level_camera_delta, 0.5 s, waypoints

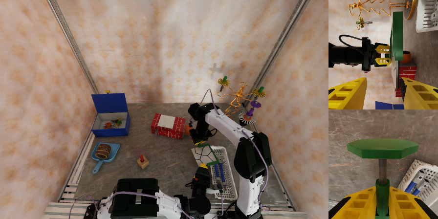R 178 693 407, -1 100 -6, 97 2 25, 14. L 167 667 256, 29 0 96, -1 100 0, 44. Camera 823, -1 72 69, 100 1 0

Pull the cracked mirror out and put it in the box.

R501501510504500499486 L492523499500497500506
